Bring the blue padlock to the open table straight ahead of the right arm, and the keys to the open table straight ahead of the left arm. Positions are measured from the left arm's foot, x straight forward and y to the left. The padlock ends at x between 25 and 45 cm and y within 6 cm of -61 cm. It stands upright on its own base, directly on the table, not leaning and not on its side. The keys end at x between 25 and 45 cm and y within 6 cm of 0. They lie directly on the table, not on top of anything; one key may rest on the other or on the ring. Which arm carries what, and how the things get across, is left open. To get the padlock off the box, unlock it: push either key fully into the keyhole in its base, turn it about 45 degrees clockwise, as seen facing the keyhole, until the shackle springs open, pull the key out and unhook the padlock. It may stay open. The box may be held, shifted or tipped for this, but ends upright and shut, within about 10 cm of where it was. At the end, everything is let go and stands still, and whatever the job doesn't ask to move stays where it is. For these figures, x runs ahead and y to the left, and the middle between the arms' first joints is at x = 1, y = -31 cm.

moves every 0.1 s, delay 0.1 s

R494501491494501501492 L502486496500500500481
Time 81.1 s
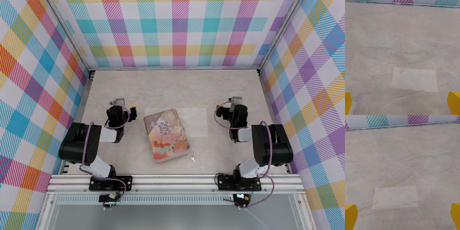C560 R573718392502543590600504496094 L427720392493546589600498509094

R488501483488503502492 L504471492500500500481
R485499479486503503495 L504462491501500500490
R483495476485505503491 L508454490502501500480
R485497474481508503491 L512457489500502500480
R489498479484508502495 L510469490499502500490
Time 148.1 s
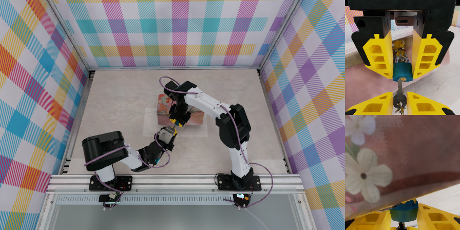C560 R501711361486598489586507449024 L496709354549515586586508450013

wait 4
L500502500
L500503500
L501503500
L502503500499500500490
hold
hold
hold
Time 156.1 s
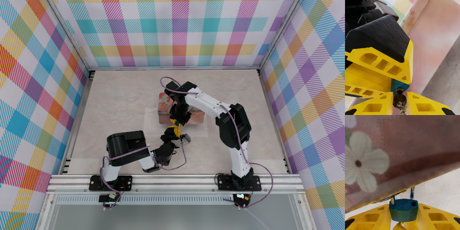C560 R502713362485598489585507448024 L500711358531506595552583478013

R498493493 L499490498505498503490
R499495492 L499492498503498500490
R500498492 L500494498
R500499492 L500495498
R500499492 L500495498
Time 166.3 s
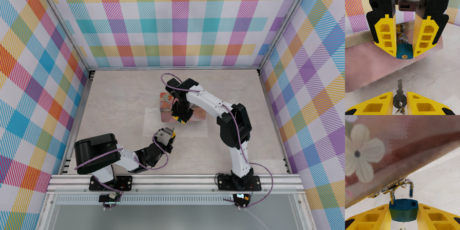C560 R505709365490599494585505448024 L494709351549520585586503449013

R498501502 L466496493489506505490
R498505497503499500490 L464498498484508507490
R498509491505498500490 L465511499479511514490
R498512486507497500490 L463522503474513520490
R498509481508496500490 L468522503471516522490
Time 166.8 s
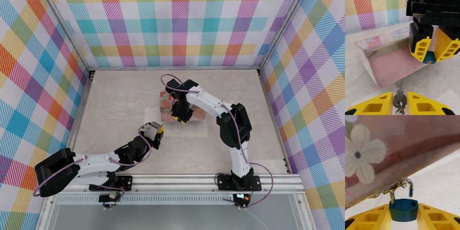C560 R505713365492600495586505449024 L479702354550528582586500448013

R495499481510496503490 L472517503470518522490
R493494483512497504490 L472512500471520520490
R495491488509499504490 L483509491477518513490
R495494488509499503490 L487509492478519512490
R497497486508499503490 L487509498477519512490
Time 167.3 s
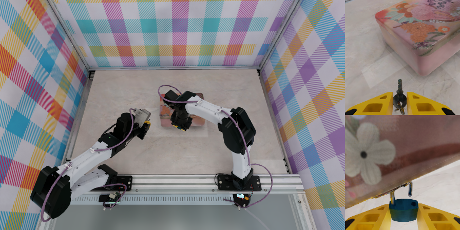C560 R505718359494600502589507455024 L464706362545559567581505441013

R498500482509499503490 L487504515478518513490
R496499481509498503490 L491500524481518513490
R496495487508499503490 L501499512486517508490
R495495489508500504490 L504501512487516508490
R497496489509500504490 L505502516486515509490
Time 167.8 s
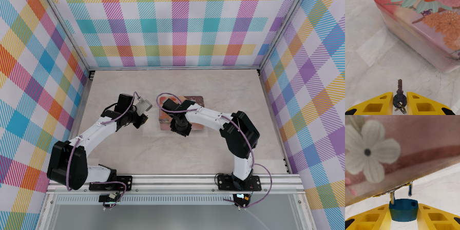C560 R504721353495600508591508459024 L460709372540580546570506429013

R498497488508500503490 L505500521487512508490
R497497486508499503490 L505501525487512509490
R496497487508499503490 L503502523486511510490
R498497488508499503490 L502501521487510510490
R498497488508500504490 L500503522486510511490
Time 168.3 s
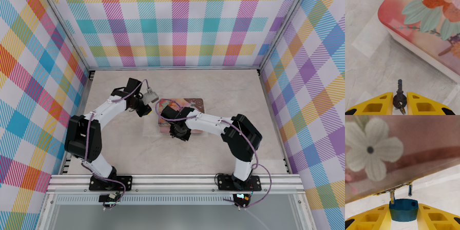C560 R503724349495599514592510463024 L465712388534589530557506418013

R498497488508500504490 L498505520485510513490
R498496489508500504490 L498504518485509512490
R497497487508499504490 L503508515485508513490
R497498487509499504490 L507510510483508513490
R498497489508499503490 L507508504485507511490
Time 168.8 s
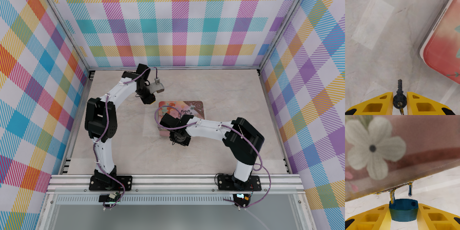C560 R503726345495598519593512466024 L467714402524595521549507413013

R498498489508499503490 L516513495486506509490
R497498489509500504490 L522516485486505508490
R498498489508500504490 L522514485487503506490
R499495492507501504490 L526518485489501504490
R499492498505502504490 L525520482490499503490
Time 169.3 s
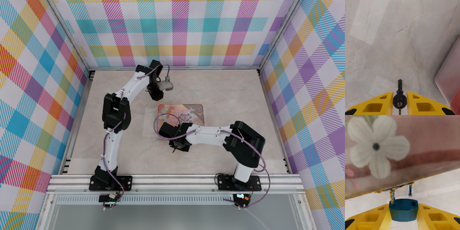C560 R502729340495597525594513470024 L477720408517597515540506409013

R500492499504502504490 L521517484491497502490
R502492499504495503490 L502510476492494501490
R504492499505488503490 L482503469493490501490
R504492499505486503490 L473498467494489501490
R502492500506480503490 L469487463494488499490
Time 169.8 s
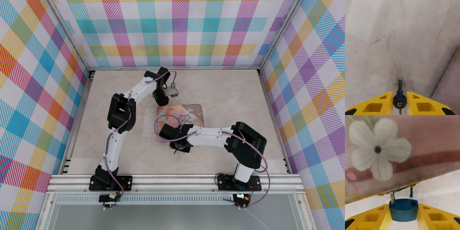C560 R504729339495597525596512474024 L481729403514599510541504409013

R498492503506477504490 L470481466497487497490
R496491504505481505490 L477480473498489497490
R496491505505479506490 L478481473498488497490
R496491505505476506490 L475484474498487497490
R497491504506472506490 L470486467497485497490
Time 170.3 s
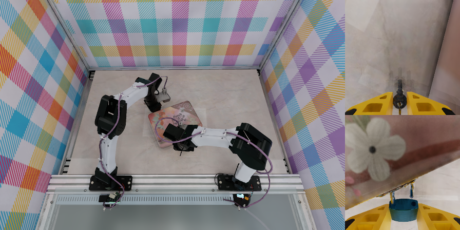C560 R506730339492596525600509497024 L470728393512599511551503414013

R497491504506470506490 L469486464496484497490
R495492505506469507490 L470485465497484497490
R495492505505469507490 L473485465498484497490
R496492505505468507490 L476486464499484497490
R495492504505467507490 L477487463499484497490
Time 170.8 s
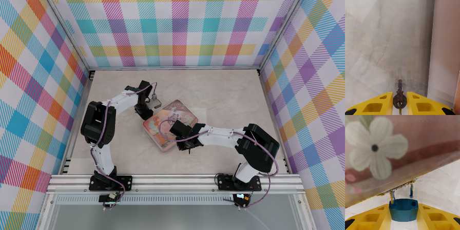C560 R509730341484596523595509528024 L459728381510599511564502423013

R495492505506467507490 L481488461498484497490
R494492505506467507490 L483489459498484497490
R494492506506467508490 L486490458497484497490
R493492506506467509490 L487491457497483498490
R493493506505466509490 L490492457497483498490
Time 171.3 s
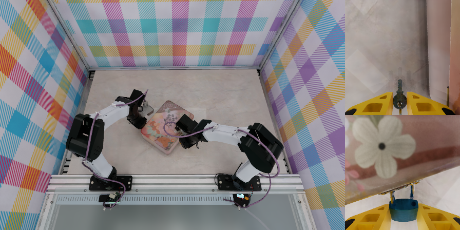C560 R512730345478596518580507559024 L451726368509599515575503434013

R493492505505466509490 L493493456497483498490
R492494505505466509490 L498493455497484498490
R491495505505465510490 L501493455497485498490
R488495502504473510490 L501494467496488498490
R487497502503474511490 L501495468496488498490
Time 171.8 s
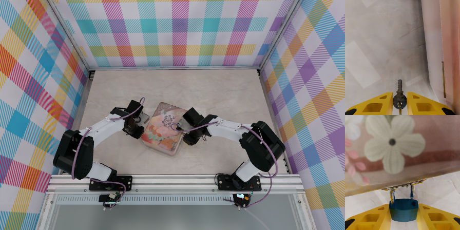C560 R516730349471595512557506582024 L450725354507598518585503447013

R485498502503476511490 L500496468495488499490
R485498503503477512490 L501497464494489499490
R484497502502482511490 L500496471494491499490
R484496502502484511490 L499497473494491499490
R483495502502485511490 L499498474494492500490
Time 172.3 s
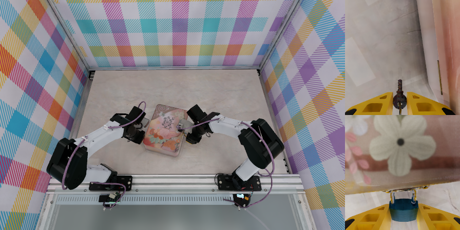C560 R517731350467594507538506592024 L451725348507598520590503456013

R483495502501486511490 L500498473494493500490
R483495502501487511490 L500498474494494500490
R483495502501487510490 L500497476494494499490
R483495501501488510490 L500497476494494499490
R484495500500488510490 L500497476494494499490
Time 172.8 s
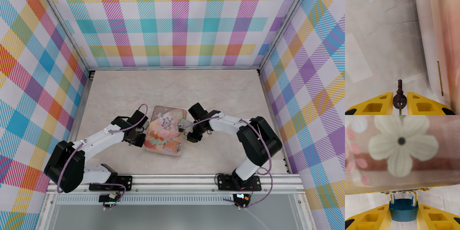C560 R517732352464593505527505596024 L452725344505598520592503461013

R484495498500490510490 L500497479494495499490
R484495496499492510490 L499497482495496499490
R484495495499494510490 L497497485495497499490
R484495495498495509490 L497497486495498499490
R484495495498495509490 L497497486495499499490
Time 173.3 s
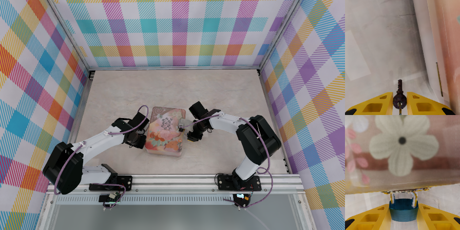C560 R517732354463593504522504598024 L453725342505598520593503464013

R484495495498496509490 L497497486495499500490
R484495495498496509490 L497497486495499500490
R484495495498496509490 L497497486495499500490
R485495496498496509490 L497497486495499499490
R485495496498496509490 L497497486495499499490
R485495496498496509490 L497498487495499500490
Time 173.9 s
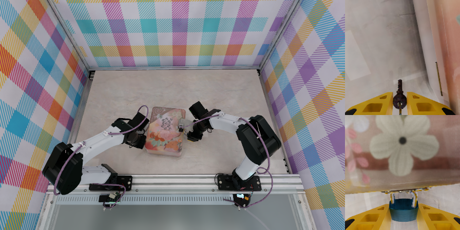C560 R517732353463593504521504598024 L453725342505598520593502464013

R484495495498496509490 L497499487495499500490
R484495495498496509490 L497500487494499500490
R485495496498497508490 L497499488495499500490
R487495497499497508490 L497499488495499500490
R487495497499497508490 L497499488495499500490
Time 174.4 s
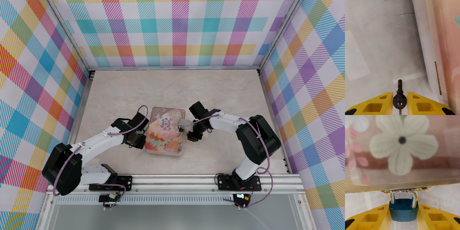C560 R517732353462592503521505598024 L453724341505598520593502465013

R487495497499497508490 L497499488495499500490
R487495497499497508490 L498499488495499500490
R487495497499497507490 L499499490496500499490
R488495497499497507490 L499499492496500499490
R489496497499498506490 L500500494497500499490
R490496497499498506490 L500500495
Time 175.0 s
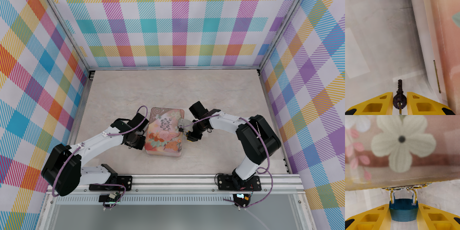C560 R516731353460592503520505598024 L452724340505598518594502465013

R490496497499498506490 L500500495
R490496497499498506490 L500500495
R490496497499498506490 L500500495
R490496497499498506490 L500500495
R491497497499498505490 L501500496
R493498497499498504490 L501500496
R495499497 L501500497
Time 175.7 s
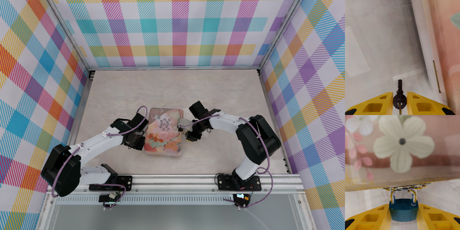C560 R515731353457590503519506598024 L451724339504598517594502465013

R496499497 L502500498
R496499498 L502500499
R497499498 L503500499
R497499498 L503500499
R498500499 L493498500
R500500501501497501490 L483495501
R501500503502497501490 L475494503501500498490
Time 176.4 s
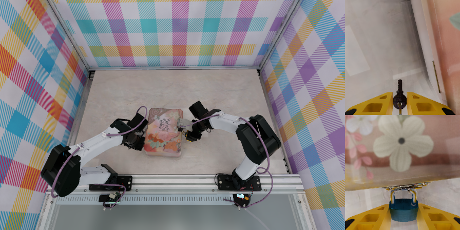C560 R514731353456590502518507598024 L451724339505599517594501466013

R504501505503497500490 L470494506503500500490
R505501505508494500490 L472498508506499501490
R506502506514491500490 L475500512509498501490
R507502506519490501490 L478501518514495500490
R509501505522489501490 L481500526520493499490
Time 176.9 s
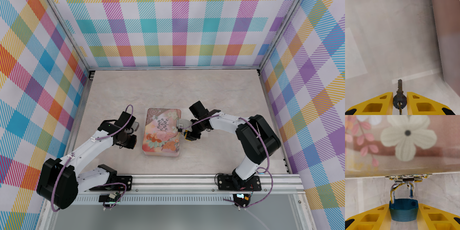C560 R513732354452588505508499600024 L441723341507597523596500472013

R509496507525489501490 L483498534524492499490
R509496508525489499490 L482496539526490500490
R509496510526490499490 L481494543528489500490
R509496512527490499490 L480492544529488500490
R510496512528491499490 L479490545530487500490
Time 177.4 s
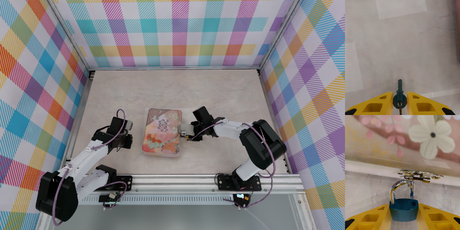C560 R513731355446582517494476597024 L436725347508590542598500482013

R509495512528491499490 L479487546531487500490
R509495512527491499490 L479485547532486500490
R509494512527491499490 L478482547532485500490
R509493512527492499490 L478481547532486500490
R509492512527492499490 L478481547530486499490
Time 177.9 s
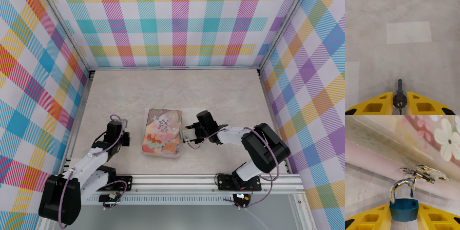C560 R513731357439573530481449584024 L431728356503576564600501494013

R508492511527492500490 L480485545526488500490
R508492511527492500490 L482485544523489500490
R507491510526491501490 L485486544520492500490
R506491509526491501490 L485488542517493500490
R506493508525491501490 L486489540515495501490
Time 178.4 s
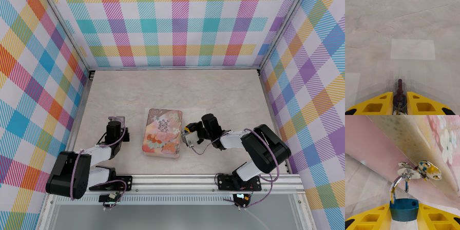C560 R513728360431560541472426561024 L427733366498567574600500503013

R505495506525491501490 L489489541514496501490
R505495505525491500490 L491485543515497501490
R505494505525491501490 L492487541512498501490
R506495504518495500490 L492489536510499502490
R506497503512499499490 L492492534509499502490
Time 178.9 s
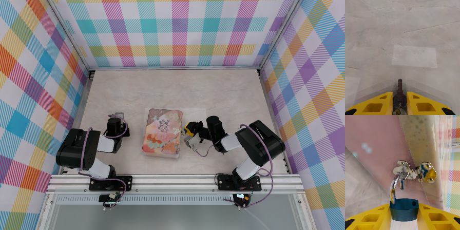C560 R512725361422545544468411534024 L424735375495563578600499507013

R505498500506502499490 L493494532508500502490
R505502498503503498490 L493496531506500502490
R505504495501504498490 L492498529505499502490
R505504494500504498490 L492500528504499502490
R504504492500505498490 L492500521503499502490
